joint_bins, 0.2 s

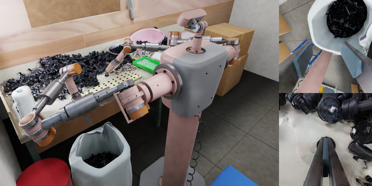R joints -12 107 19 -38 47 59 31, 682 97 22, 56 28 -78, 44 -90 -1, 0. L joints -136 -27 143 -121 -94 105 -134, 288 461 19, -37 -11 -92, 91 -22 -34, 47. Camera -487 752 740, 63 -53 -56, -64 -77 0

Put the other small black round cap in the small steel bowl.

128 128 126 122 126 131 134 0 128 128 128 128 128 128 128 150
